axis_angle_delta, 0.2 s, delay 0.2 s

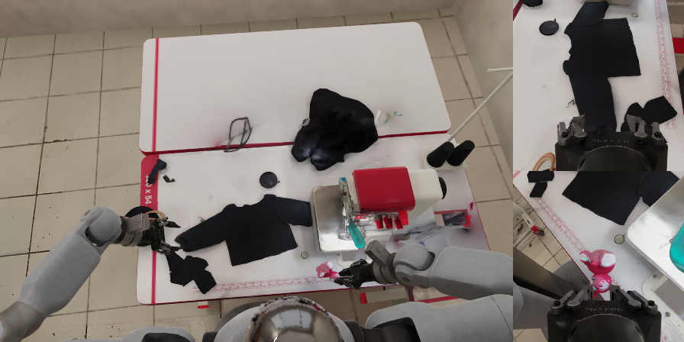R 181 -208 89, 5 49 -87, 73 -61 -30, 24. L 340 273 112, 7 -53 -84, -99 -12 -1, 68. Camera 40 39 1326, 39 -2 -92, -8 -100 -1

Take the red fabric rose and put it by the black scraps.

right position: 2.0 12.6 1.3; rotation: 0.13 -0.62 0.78 8.5; gripper: 0.0
left position: -4.4 -12.1 1.5; rotation: 0.27 0.05 -0.96 3.7; gripper: 7.4
